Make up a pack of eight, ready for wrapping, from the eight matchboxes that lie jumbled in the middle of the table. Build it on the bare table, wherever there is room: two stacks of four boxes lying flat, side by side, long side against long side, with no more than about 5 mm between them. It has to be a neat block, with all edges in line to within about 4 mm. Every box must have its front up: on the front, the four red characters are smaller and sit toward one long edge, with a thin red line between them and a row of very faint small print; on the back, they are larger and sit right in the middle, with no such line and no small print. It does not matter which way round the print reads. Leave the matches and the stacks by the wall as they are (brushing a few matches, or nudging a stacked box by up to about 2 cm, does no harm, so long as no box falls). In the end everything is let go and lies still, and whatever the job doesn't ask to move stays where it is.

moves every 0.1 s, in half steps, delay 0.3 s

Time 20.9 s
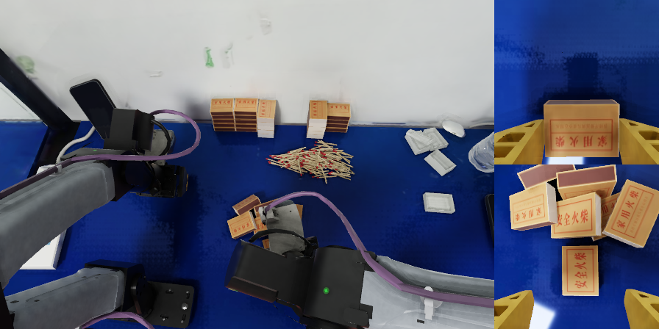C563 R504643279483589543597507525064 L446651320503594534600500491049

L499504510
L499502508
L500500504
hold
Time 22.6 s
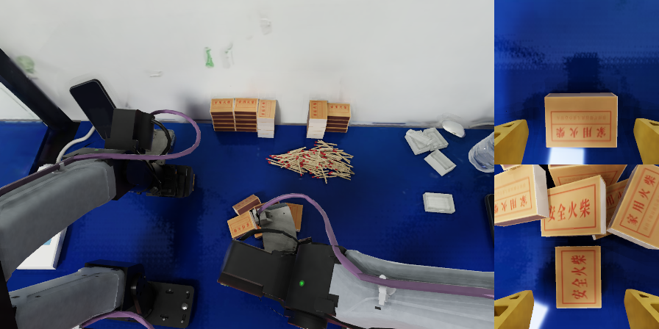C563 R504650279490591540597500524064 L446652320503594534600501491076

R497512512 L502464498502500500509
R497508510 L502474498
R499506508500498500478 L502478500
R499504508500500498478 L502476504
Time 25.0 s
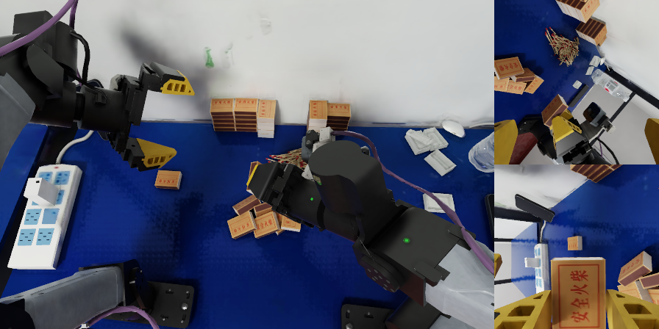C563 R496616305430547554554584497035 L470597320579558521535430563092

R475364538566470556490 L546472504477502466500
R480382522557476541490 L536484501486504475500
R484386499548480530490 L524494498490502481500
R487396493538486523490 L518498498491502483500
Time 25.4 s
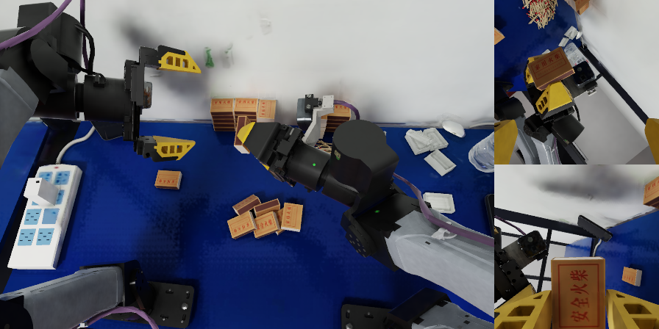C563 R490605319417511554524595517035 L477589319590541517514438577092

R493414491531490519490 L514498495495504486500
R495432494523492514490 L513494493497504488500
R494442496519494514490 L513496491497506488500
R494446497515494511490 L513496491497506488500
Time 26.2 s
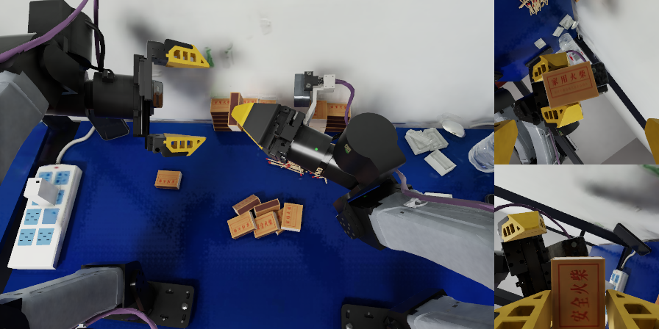C563 R488593320412489547508592537035 L480588320592536515510441580092

hold
R500506500
R500508500
R500508500
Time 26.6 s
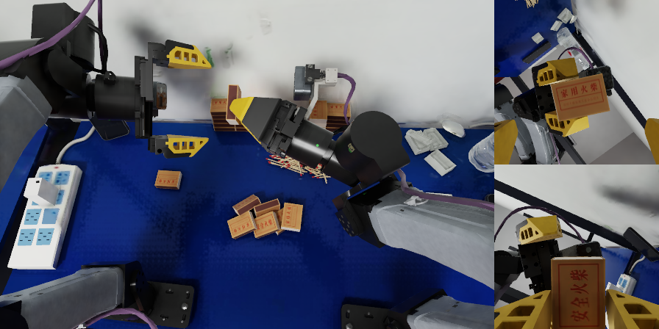C563 R488590320412484546505591541035 L481588319593533514509441580092

R500506500
R500506500
R500506502
R500506500
R500506500
R500506500 L506504501484500499500
R500506500 L514508503470500497500
R498506500 L521512508464502497500
R498506500 L523514514460502499500
R500506500 L515508515470500499500
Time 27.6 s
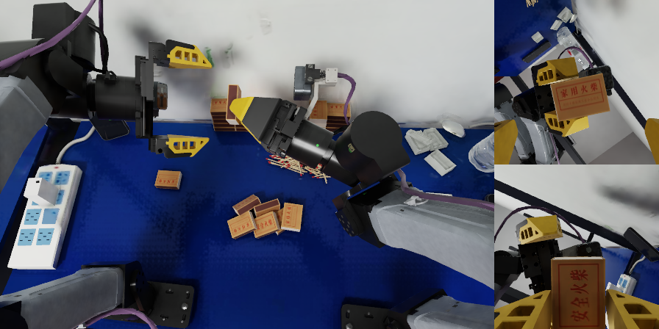C563 R488590320412484546505591541035 L482588319594533513509442581092

R500506500 L507498515482498498500
R500506500 L499494510490498499500
R500506500 L499494510494498499500
R500504500 L499494512
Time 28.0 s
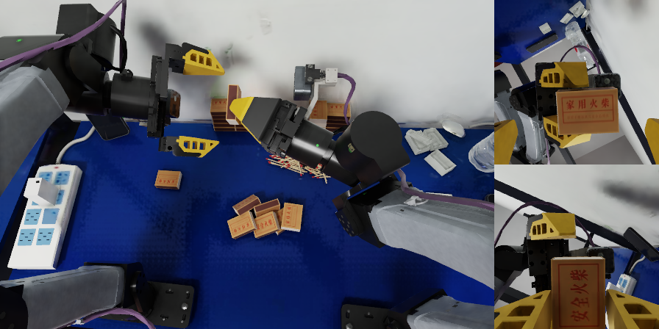C563 R488590320412484546505591541035 L485590319594533506510455589092

L499494512
L509498515
L519504516496496500500
L528508506498498500500
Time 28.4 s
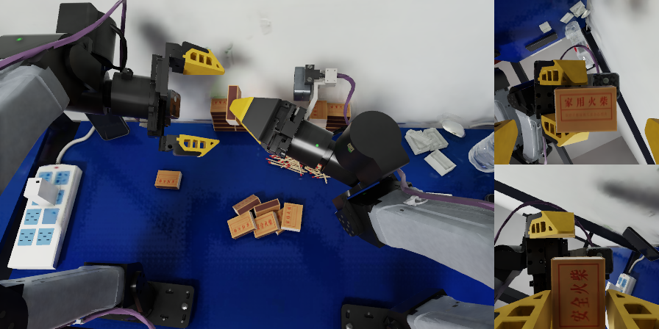C563 R488590320412485546505591541035 L485590320594533506509457590092

L530516503500500502500
L518516500502498502477
L508512501504496504477
L498508502506496504474
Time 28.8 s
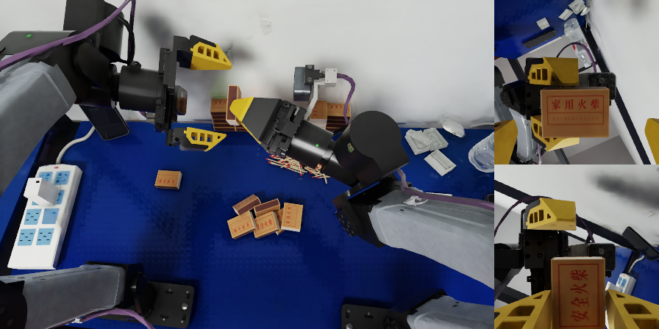C563 R488590320412485546506591540035 L489589321595532505509460591092

L496508500508496505486
L496508498508496505478
L496510498508496505485
L498506502508498505492
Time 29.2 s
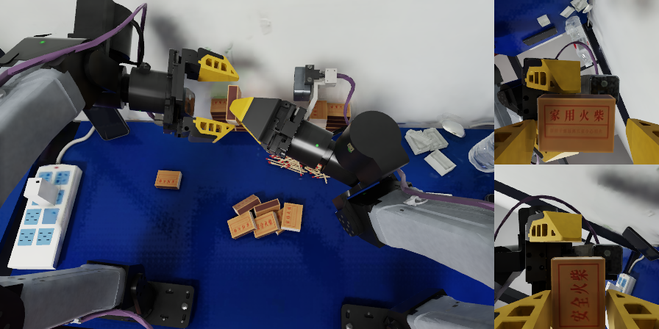C563 R488590320412485546506591540035 L491590321595531504509461592060

L498504504508498505493
L497504506506500504493
L499504506506500504493
L499504506506500503490
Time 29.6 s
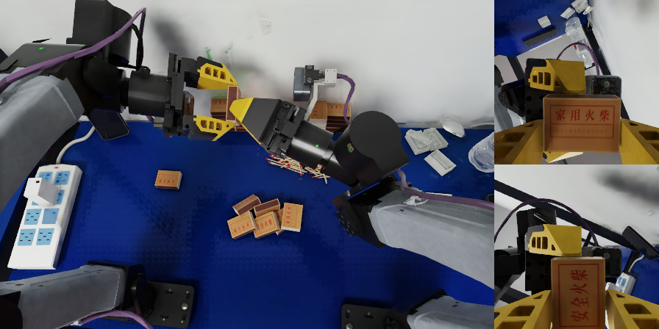C563 R488590320412485546506591540035 L490591320595532505508461592049

L499504506506500503490
L499504506506500503504
L500504504506500503500
L500502504
L500502504504500502490
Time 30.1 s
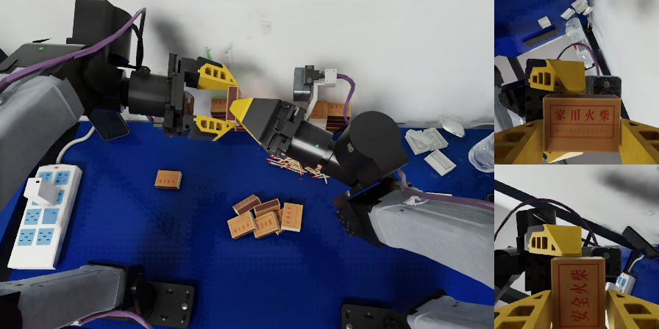C563 R488591320412485546506591540035 L490591320595532505508461592049

hold
L500500504504500500504
hold
hold
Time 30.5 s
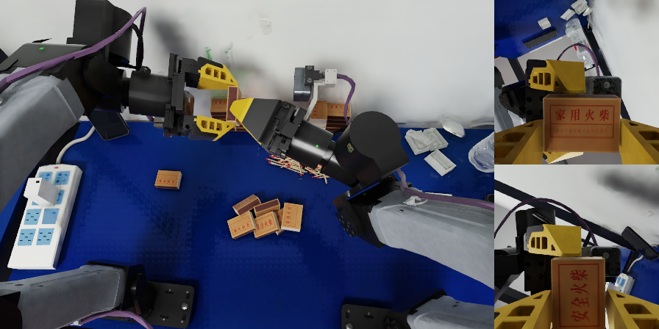C563 R488591320412485546506591541035 L490591320594532505509461591049

hold
R500498500498500500530
R500498500498500500530
R500498500500500500519 L498498496
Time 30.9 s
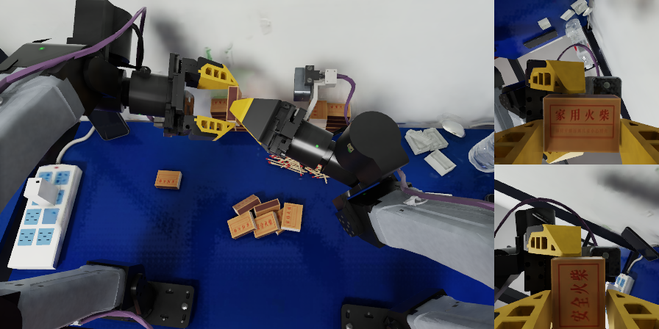C563 R488591320412485546506591541035 L490591320594533505509460591049

R500496500 L498496482486502495490
R500496498 L488494479484504495490
R500494498 L480492474484504495504
R500504502498502496511 L464502475492502505500
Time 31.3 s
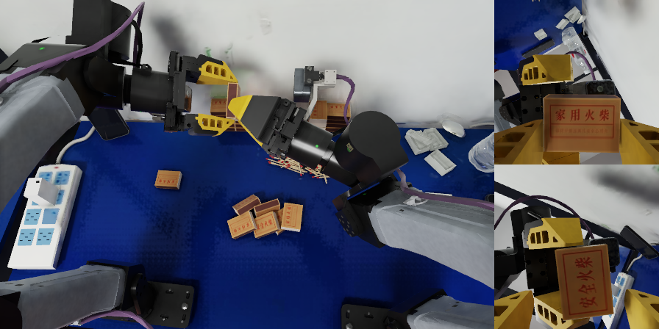C563 R488591320412486546506592539064 L490592323593535509510453588049

R500514504495502494511 L452510478501500514500
R502534500488506479506 L442538471517502534500
R503550494485510467500 L435564464530502551500
R505566484480512448500 L426586452542512570500
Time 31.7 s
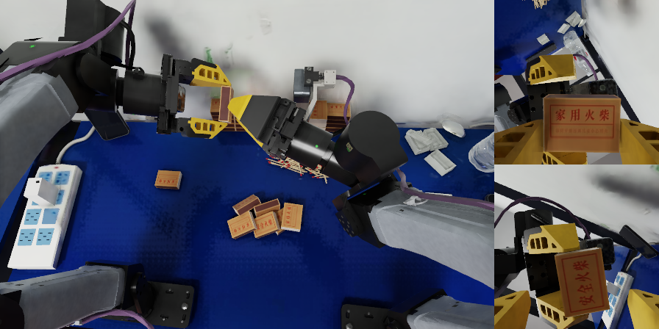C563 R488592320412488546507592538072 L486593322592538510512448585049

R504584478476512432500 L417604439549518582500
R506598474473508413500 L409620436548530594500
R510602473474502399500 L403632438547540604500
R517606467475490388500 L400630443545550608500
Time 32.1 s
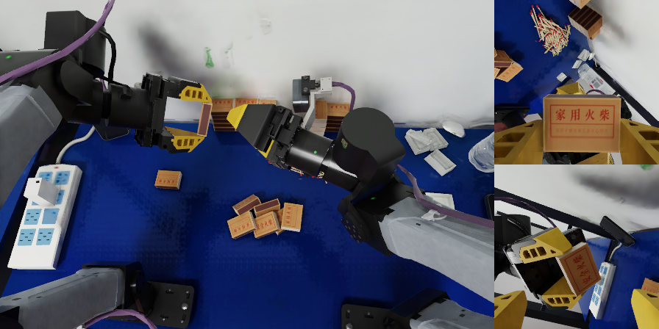C563 R488597319412501548518593531075 L478600322581555520526436572049

R523612460476478378500 L402628448543560610500
R528614456477464374500 L409614458539564606500
R532620453475454369500 L417604467536564599500
R536612453474446375500 L427596484529556583500
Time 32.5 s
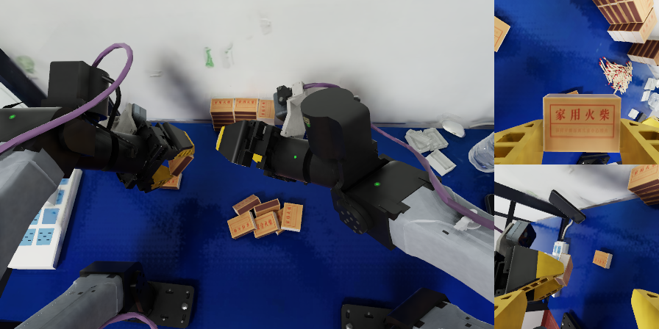C563 R487609314423546544559579520075 L462621312546584529573446541049

R536596455476440384500 L436590497522548570500
R533586461476444402500 L451576508512530547500
R531580465475446414500 L467562515506518529490
R531570470480460434500 L481540514501508514490
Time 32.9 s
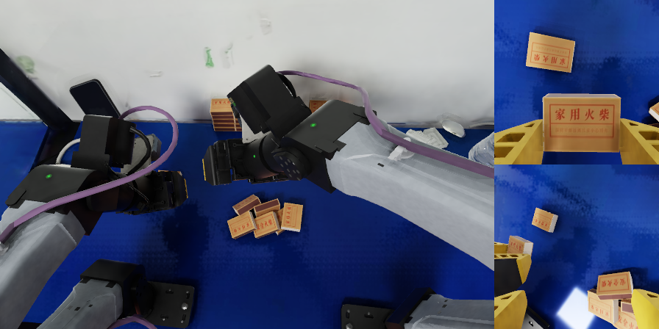C563 R485624310454586522587539529075 L451638307514592536599483504049

R528556480482472450500 L488528505497502506504
R527536484489482467500 L492518497
R521520490492488477500 L495512492496494498500
R517510491495492484500 L497510488492494495490
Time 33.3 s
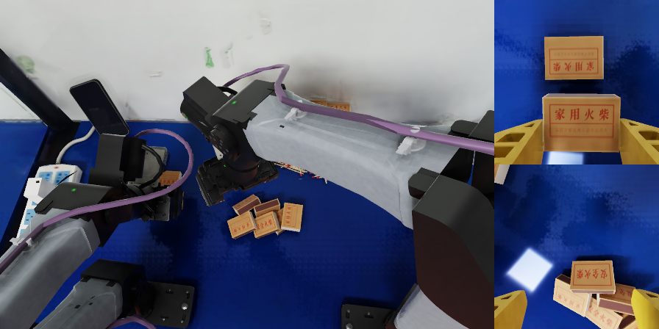C563 R486637307485599505587511547075 L446647309503592539600501490049

R513506493497494488500 L497512486490492495490
R510504495497494488500 L497512484490492495504
R510506495497494488500 L499512484490492495500
R510506495497494488500 L499510484490494495500
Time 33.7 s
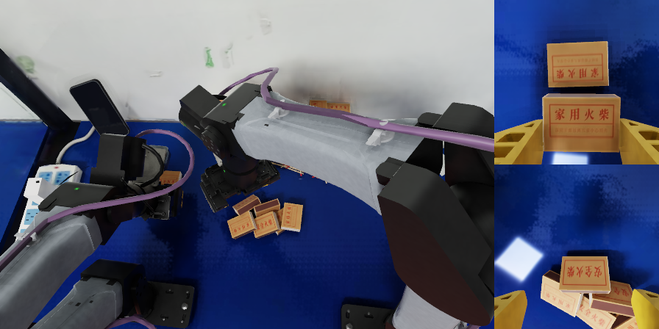C563 R488640306492600502586506550075 L445648310502591541599503489049

R511506493497494488500 L501510484490494495500
R509504493497496490500 L503510484492494495500
R506502495497498494500 L503508486492496495500
R504500498 L503506486494498497500
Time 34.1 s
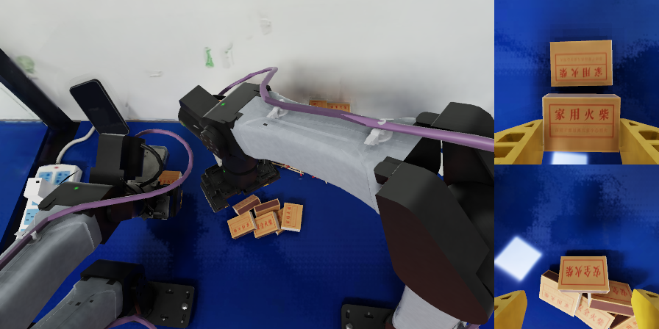C563 R488640306493600502586505551075 L445648310501592540599503490049

L503504492
L503502494498502498490
L504500498
L502500498500502498504
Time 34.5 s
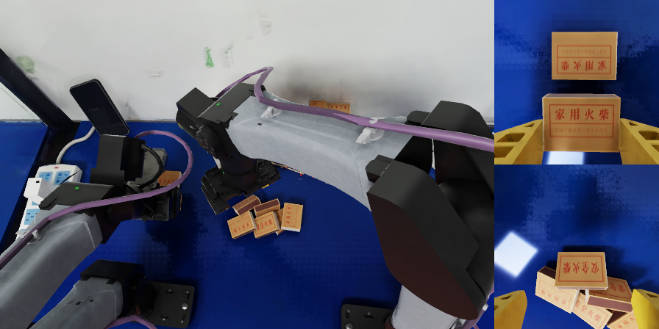C563 R489640305496600500585503552075 L445649309501592538600502493049

hold
hold
hold
L501500508502502502490
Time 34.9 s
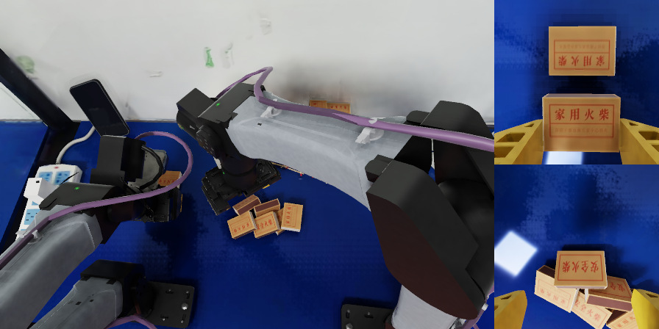C563 R489640305497600500585503552075 L445650308502593537600501493049

L501502516504502502504
L502508520
L502514528
L502512528504502502500
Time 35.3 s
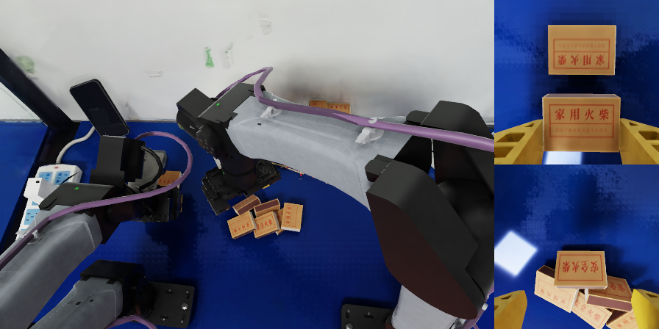C563 R489640305497600500585503552075 L445650308502593536600500493049

L502510528506502503490
L502502526508502501490
L502496524510502501504
L500496522508502501500
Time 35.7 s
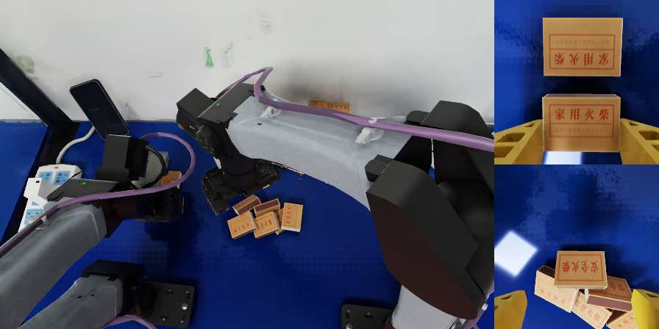C563 R489640305497600500585503552075 L445653308502594533600500493049

L500496518508502501500
L500496518506502501500
L501496516506502501500
L501498514
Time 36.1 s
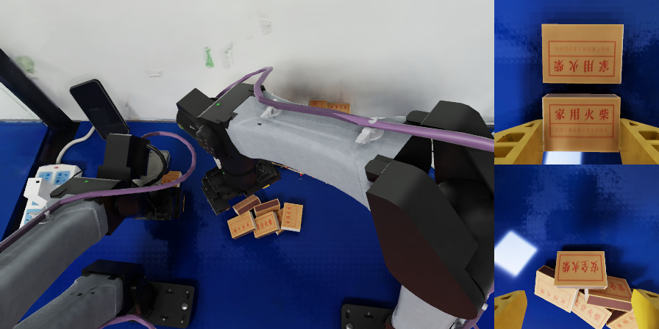C563 R489640305497600500585503552075 L445653309502594534600500493049

L501496512
L499498508
L500498504
hold
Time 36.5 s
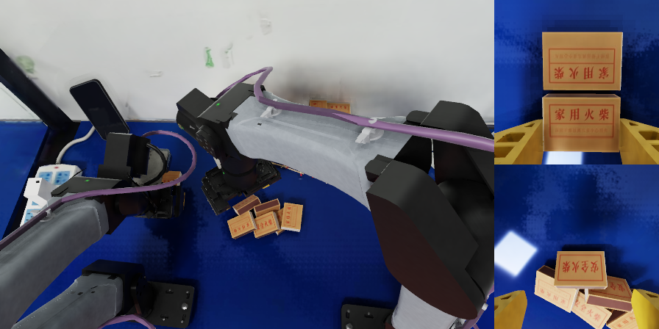C563 R489640305497600500585503552075 L445653310502594535600500492049

hold
hold
R500506500500500498500 L500498500500500502514
R500514500 L500498500500500502507
